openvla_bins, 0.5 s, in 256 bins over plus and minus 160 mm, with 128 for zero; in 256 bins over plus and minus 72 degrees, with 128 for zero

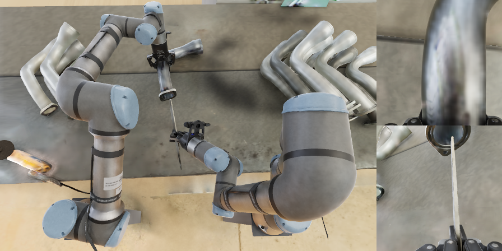R -60 30 927, -52 -28 81, 84 -2 54, 6. L -131 -292 1083, 4 61 79, 99 -15 6, 58. Camera 970, 2 -40 -91

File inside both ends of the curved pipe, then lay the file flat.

128 112 145 128 128 128 0 128 128 128 128 128 128 51
